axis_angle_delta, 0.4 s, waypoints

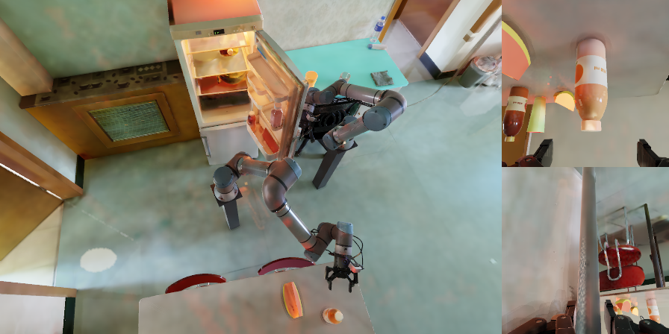R 68 -91 179, -59 64 -50, -74 -67 1, 33. L -789 179 202, -78 50 -37, -54 -84 0, 88. Camera -668 588 1579, 42 -20 -88, -43 -90 0

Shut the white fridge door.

right position: 0.0 0.0 0.0; gripper: 3.3
left position: 0.9 -0.4 1.1; rotation: 0.28 -0.92 0.26 0.4
